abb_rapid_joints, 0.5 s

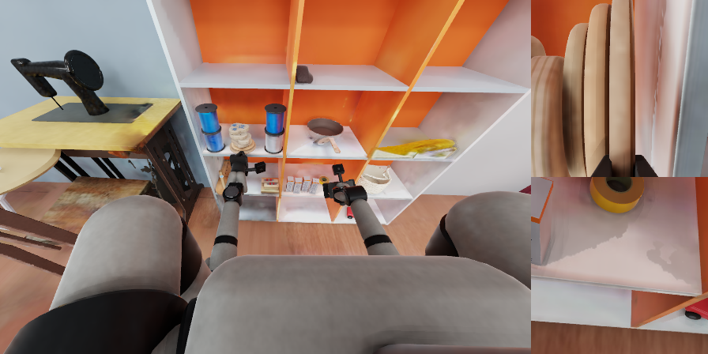R joints 6 16 -1 -101 1 44 1, 586 -280 -119, 73 -14 -67, 2 -97 22, 89. L joints 10 -2 -1 -99 -95 -2 -1, 655 163 24, 100 -2 -2, -2 0 -100, 9. Torso joints 380. Base. Camera 61 58 489, 70 0 -72, 0 -100 1
T_ROB_R: MoveAbsJ [6.2,15.8,-0.5,-101.4,0.9,43.8,1.0], vmax, fine, tool0;
T_ROB_R: g_MoveTo 88.8;
T_ROB_L: MoveAbsJ [10.4,-1.8,-1.1,-99.2,-94.9,-2.3,-1.0], vmax, fine, tool0;
T_ROB_L: g_MoveTo 8.6;
Set_torso [379.7];
Set_base [0.0,0.0,0.0];

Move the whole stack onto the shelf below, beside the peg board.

T_ROB_L: MoveAbsJ [11.2,-1.4,-1.3,-100.5,-94.7,-2.6,-0.2], vmax, fine, tool0;
T_ROB_L: g_MoveTo 0.0;
Set_base [-0.2,0.2,0.0];
